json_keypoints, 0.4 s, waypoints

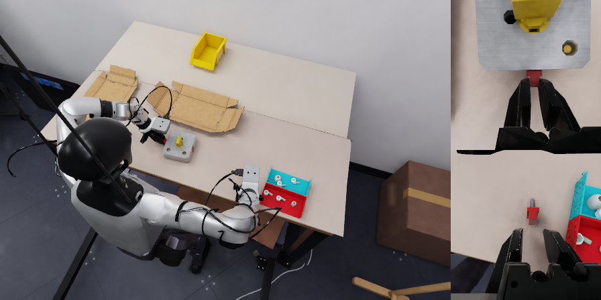R 233 -284 40, 60 18 -78, 27 -96 -2, 25. L 289 76 31, 5 -44 -90, -99 -12 0, 10. Camera -145 -360 937, 46 19 -86, 38 -92 0
{"right": {"points": [161.1, -305.7, 133.8, 226.8, -262.1, 40.6, 239.1, -305.2, 39.9]}, "left": {"points": [283.2, 128.2, 138.5, 274.4, 74.1, 30.8, 303.9, 77.6, 30.7]}}

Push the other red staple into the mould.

{"right": {"points": [178.1, -300.2, 117.1, 244.6, -256.1, 24.7, 257.1, -298.2, 24.1]}, "left": {"points": [283.0, 128.4, 138.4, 279.2, 74.7, 30.7, 299.1, 77.1, 30.7]}}
